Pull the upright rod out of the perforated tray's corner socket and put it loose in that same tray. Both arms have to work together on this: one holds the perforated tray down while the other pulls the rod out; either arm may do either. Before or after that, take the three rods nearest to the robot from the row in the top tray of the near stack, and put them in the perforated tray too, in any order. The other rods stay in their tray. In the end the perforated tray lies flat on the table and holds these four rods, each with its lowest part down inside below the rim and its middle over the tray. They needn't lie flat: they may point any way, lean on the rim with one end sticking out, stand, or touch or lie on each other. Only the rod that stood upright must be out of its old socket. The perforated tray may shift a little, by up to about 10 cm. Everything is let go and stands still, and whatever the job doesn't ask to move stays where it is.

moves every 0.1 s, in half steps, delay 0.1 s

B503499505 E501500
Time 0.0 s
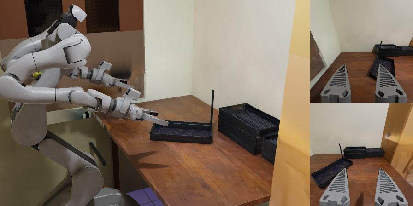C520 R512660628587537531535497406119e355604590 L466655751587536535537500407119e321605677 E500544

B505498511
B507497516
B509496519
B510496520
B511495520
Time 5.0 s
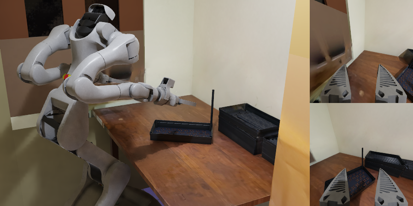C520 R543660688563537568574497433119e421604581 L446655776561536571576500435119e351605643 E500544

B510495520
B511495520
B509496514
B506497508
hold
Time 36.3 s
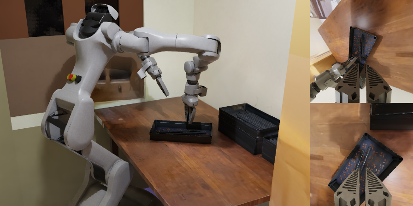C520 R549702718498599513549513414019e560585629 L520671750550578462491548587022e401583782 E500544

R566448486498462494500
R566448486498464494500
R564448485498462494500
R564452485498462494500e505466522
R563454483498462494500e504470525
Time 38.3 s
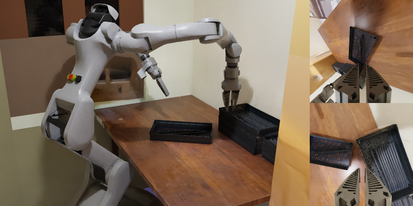C520 R605677701504600506600496507019e561568636 L520671750550578462491548587022e401583782 E500544

R548494493499478496500
R563496483499470496500
R548496490499480496500
R545508490499480496500
R552520482498472497500
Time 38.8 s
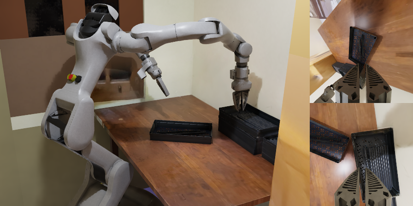C520 R618676699506600506596492528019e561568636 L520671750550578462491548587022e401583782 E500544

R544520481498478497500
R524530489497488500500
R514536492497494500500
R509536495
R506528498500496500500
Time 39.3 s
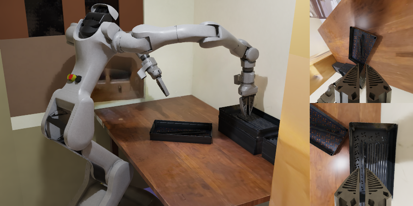C520 R627682696507600505590491543019e561572638 L520671750550578462491548587022e401583782 E500544

R504524499
R506518501
R504514502500498500500
R504512502
R503512500
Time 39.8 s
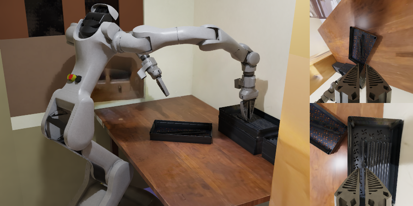C520 R629687695507600505588492546019e561575640 L520671750550578462491548587022e401583782 E500544

R503512500
R502510503502500499500
R502508503
hold
hold
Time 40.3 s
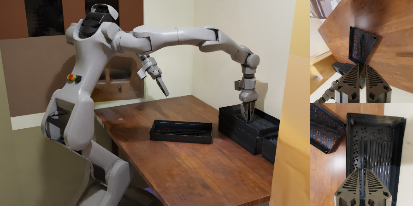C520 R629690695508600505588491547019e561577640 L520671750550578462491548587022e401583782 E500544

hold
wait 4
R500510500
R500520500
R497518500
R498514501
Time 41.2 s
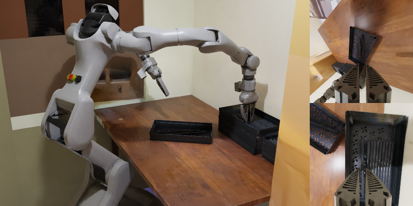C520 R629692695508600506588491546019e561578640 L520671750550578462491548587022e401583782 E500544

R498510504
R498510504
R497508505
R495508507
R495508507
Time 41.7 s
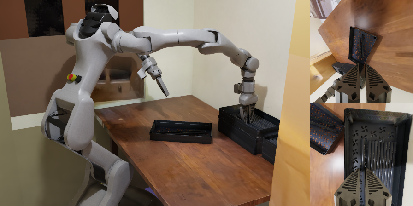C520 R629695696508600506588491546019e561579641 L520671750550578462491548587022e401583782 E500544

R495508507
R497506505
R498504504
R500502503
R500502503499500498481
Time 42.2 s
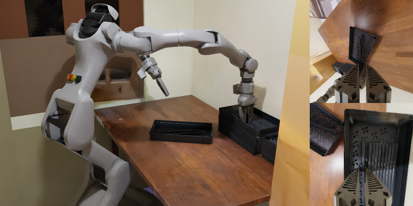C520 R628696698507600506588491547019e561580642 L520671750550578462491548587022e401583782 E500544

R500500500499500498481
R497500500500500500491
R499500498500500500491
R499500498498500501491
hold
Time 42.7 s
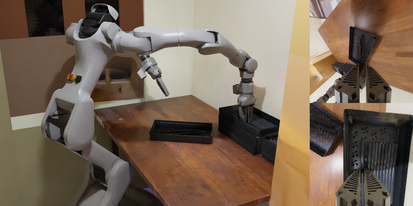C520 R628696698508600506588490546010e561580642 L520671750550578462491548587022e401583782 E500544

hold
hold
hold
R498484501
R498468501
R504438502502504499491
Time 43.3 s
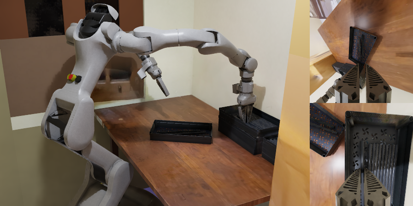C520 R627696698507600505588491547010e561580643 L520671750550578462491548587022e401583782 E500544

R506416501502508499491
R498420504501522502491
R491436505502534503491
R469462509502538503491
R451478513502540503491
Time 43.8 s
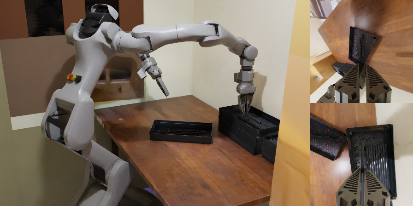C520 R624680699505600505595493530010e562571640 L520671750550578462491548587022e401583782 E500544

R442488510504540505491
R438492508504540505491e500506487
R435496505501540504491
R432508495498540507491
R433510496499538506491
